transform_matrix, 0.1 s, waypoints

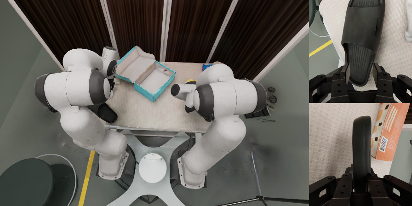R 420 -292 98, 30 -63 -72, 31 -65 69, 12. L 346 354 148, -42 19 -88, 80 -38 -47, 36. Camera -184 -6 1106, 47 3 -88, 10 -99 2
right matrix: 0.901 0.311 0.302 0.420 0.434 -0.649 -0.626 -0.292 0.001 0.695 -0.719 0.098; gripper: 0.012
left matrix: 0.423 0.800 -0.425 0.346 0.906 -0.378 0.191 0.354 -0.007 -0.466 -0.885 0.148; gripper: 0.036

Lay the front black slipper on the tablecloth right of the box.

right matrix: 0.893 0.316 0.320 0.423 0.450 -0.632 -0.632 -0.291 0.002 0.708 -0.706 0.057; gripper: 0.000
left matrix: 0.425 0.799 -0.426 0.345 0.905 -0.378 0.193 0.353 -0.006 -0.468 -0.884 0.149
